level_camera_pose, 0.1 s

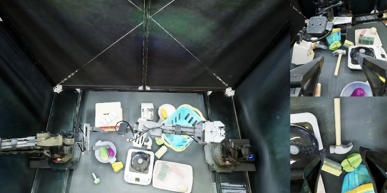R -4 1120 286, -5 100 2, 21 -1 98, 59. L -184 1022 254, 98 16 6, 4 11 -99, 59. Camera 1239, 2 90 44, 100 -2 0
R499780322495600502521499598059 L454756313598516506504511401059

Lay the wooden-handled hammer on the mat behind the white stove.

R499778321494600503521499598059 L454755313599516506504511401059
